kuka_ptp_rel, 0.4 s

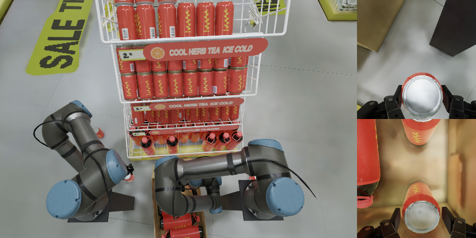R joints 4 -203 -106 38 91 -2, 113 -118 108, 0 -1 -100, 99 10 0, 72. L joints -50 -199 -115 27 92 189, 180 353 147, -29 -17 -94, -50 87 0, 64. Camera -28 -9 1564, 42 -1 -91, -1 -100 0

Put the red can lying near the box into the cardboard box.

R: PTP_REL {A1 -0.04, A2 6.55, A3 -9.69, A4 3.14, A5 0.00, A6 -0.04}
R: GRIP(72.8)
L: PTP_REL {A1 0.00, A2 0.13, A3 -0.06, A4 0.00, A5 0.00, A6 0.04}
L: GRIP(44.7)
